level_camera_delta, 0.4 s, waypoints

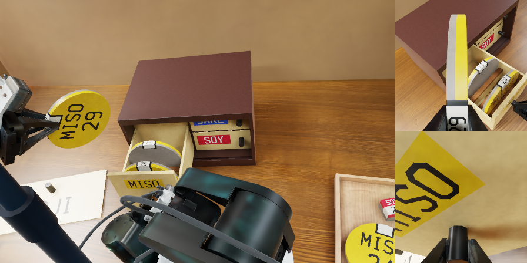R -211 609 404, -21 31 93, 70 71 -7, 13. L -333 381 437, 62 50 60, 63 14 -76, 12. Camera 700, -12 71 70, 99 16 0

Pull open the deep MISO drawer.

R502500498500500501527 L480517527497497510488
